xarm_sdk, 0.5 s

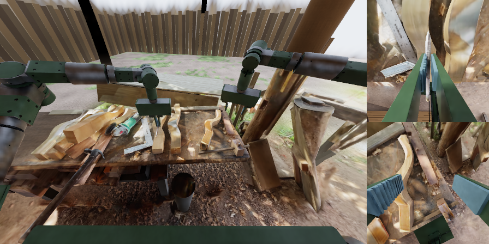R 671 -275 186, 35 -17 -92, -45 -89 0, 79. L 620 138 129, 10 0 -100, 3 -100 0, 7. Base. Head 0 40. Camera 138 1 544, 77 0 -64, 0 -100 0
right.set_servo_cartesian([670.8, -274.9, 186.0, -180.0, -22.7, -26.5])
right.set_gripper_position(777)
left.set_servo_cartesian([620.0, 138.0, 129.0, 179.9, -5.6, 1.9])
left.set_gripper_position(74)
base.move(0.0, 0.0, 0.0)
head.move(0.0, 40.0)

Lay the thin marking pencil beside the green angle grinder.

right.set_servo_cartesian([670.8, -274.9, 186.1, -180.0, -22.7, -26.4])
right.set_gripper_position(770)
left.set_servo_cartesian([653.5, 271.2, 122.0, 180.3, -5.5, 1.5])
left.set_gripper_position(0)
